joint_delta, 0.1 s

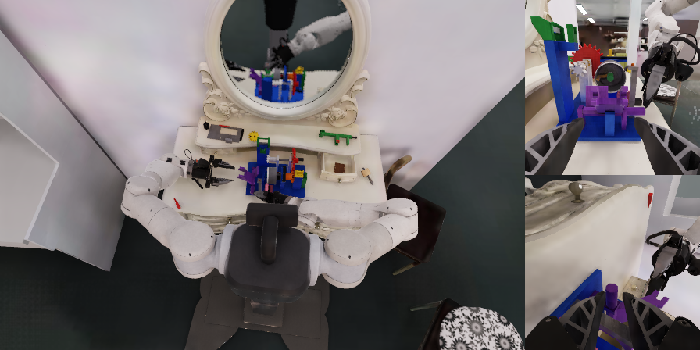R joints -30 -38 -18 -118 -47 16 3, 334 51 61, 43 79 -44, 1 49 87, 22. L joints 18 -38 29 -58 -92 -42 -78, 407 174 85, -1 -99 -17, -100 1 1, 56. Camera -199 12 1242, 47 2 -88, 6 -100 1

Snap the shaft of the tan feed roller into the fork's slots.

R503516497489497496497499 L500500500500500500500501
